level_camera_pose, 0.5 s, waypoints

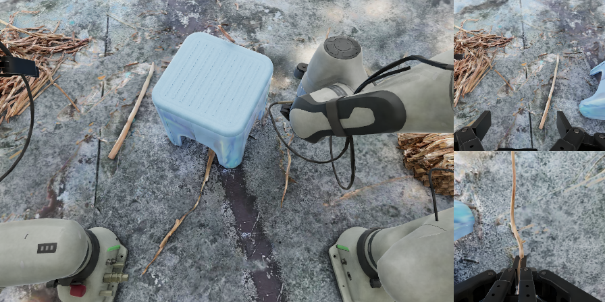R 212 782 367, 0 100 0, 95 0 -31, 5. L -436 481 347, 0 88 48, 100 0 0, 88. Camera 877, 0 94 34, 100 0 0
R553696342500600500595500469005 L391620337500588548600500500088

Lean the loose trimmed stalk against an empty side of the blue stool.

R564676346471596497594529518000
